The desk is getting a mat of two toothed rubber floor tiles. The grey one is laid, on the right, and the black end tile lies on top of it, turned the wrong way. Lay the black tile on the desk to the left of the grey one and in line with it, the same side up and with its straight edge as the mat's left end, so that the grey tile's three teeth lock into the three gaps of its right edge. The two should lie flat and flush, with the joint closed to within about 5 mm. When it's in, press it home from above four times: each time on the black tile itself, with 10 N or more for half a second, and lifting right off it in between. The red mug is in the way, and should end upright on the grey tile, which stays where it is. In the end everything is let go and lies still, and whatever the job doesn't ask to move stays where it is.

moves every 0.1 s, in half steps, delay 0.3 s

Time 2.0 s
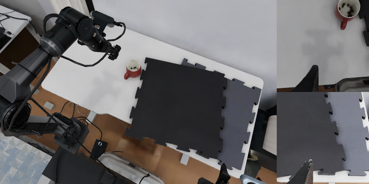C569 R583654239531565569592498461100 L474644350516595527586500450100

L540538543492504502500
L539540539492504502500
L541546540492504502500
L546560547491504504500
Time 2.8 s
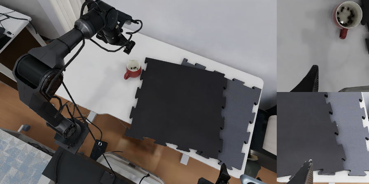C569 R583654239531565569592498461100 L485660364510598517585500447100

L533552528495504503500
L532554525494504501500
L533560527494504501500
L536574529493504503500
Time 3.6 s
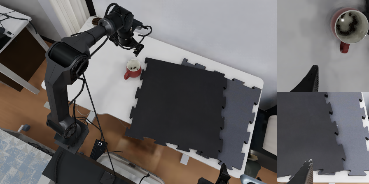C569 R583654239531565569592498461100 L492679372506599509584500445100

L524560513494504501500
L522552509494504501500
L519544507
L519542507496502500500
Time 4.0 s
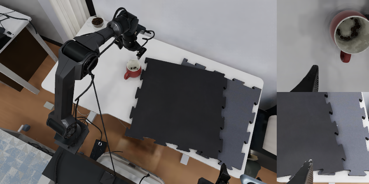C569 R583654239531565569592498461100 L495690375503600504583500444100

L515538504
L515530504498502501500
L514524502
L514520502497502499500
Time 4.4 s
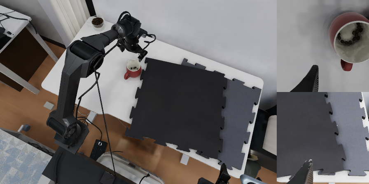C569 R583654239531565569592498461100 L496697376502600502583500444100

L512520503
L512520503
L512520501497502499500
L509514500
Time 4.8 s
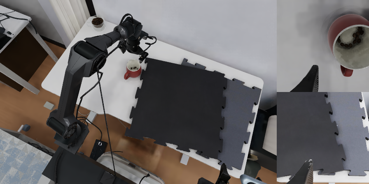C569 R583654239531565569592498461100 L498701377501600500582499443100

L509508500
L509504500
L509502500
L508504498
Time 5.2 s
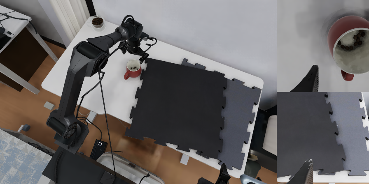C569 R583654239531565569592498461100 L498704377500600499582499443100

L508504498
L506502499
L506502499
L504500498
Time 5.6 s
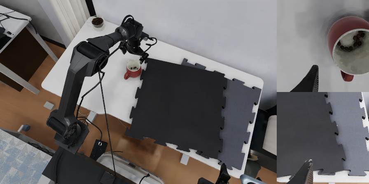C569 R583654239531565569592498461100 L498704377501600499582499443100

hold
hold
hold
hold
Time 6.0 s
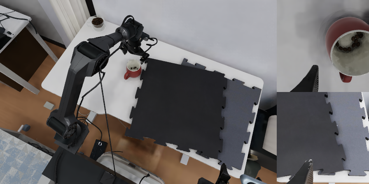C569 R583654239531565569592498461100 L499704377501600499582498443100

L496528491
L494556483
L493560481
L493562486
L495558489
L495554494
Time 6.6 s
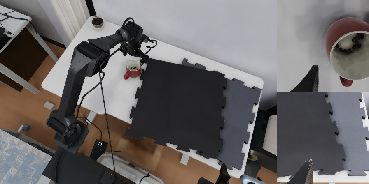C569 R583654239531565569592498461100 L499710376502600500582498442100

L495540494
L495534494
L496530495
L496528495
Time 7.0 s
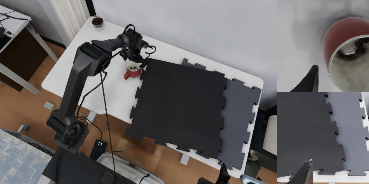C569 R583654239531565569592498461100 L498717375502600500581498442100

L495526494
L493524494
L495524494
L493524494
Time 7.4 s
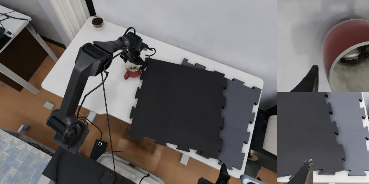C569 R583654239531565569592498461100 L498721375502600500581498442100

L493522494
L494516496
L494510496
L494506496
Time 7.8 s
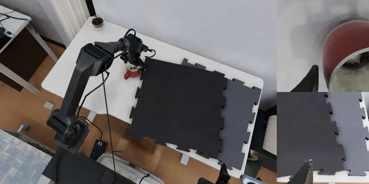C569 R583654239531565569592498461100 L499724374502600500581498442100

L494504496
L494504496
L494504496
L496502497
